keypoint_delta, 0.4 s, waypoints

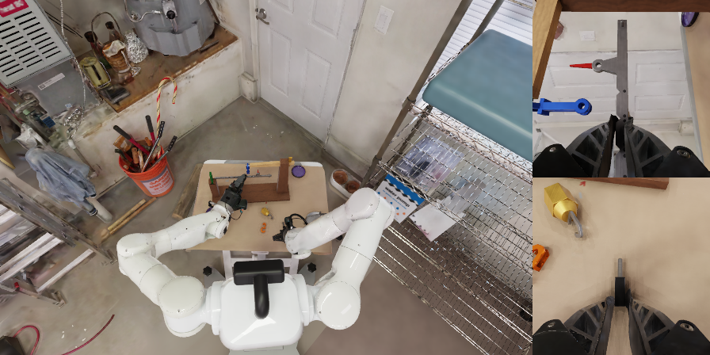R 113 1269 459, -12 86 49, 97 0 22, 9. L -80 1109 645, 44 1 90, 0 100 -1, 11. Camera 1283, 2 86 50, 100 -2 0

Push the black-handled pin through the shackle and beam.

R490446511501499503483500498 L500500500500489500500511500
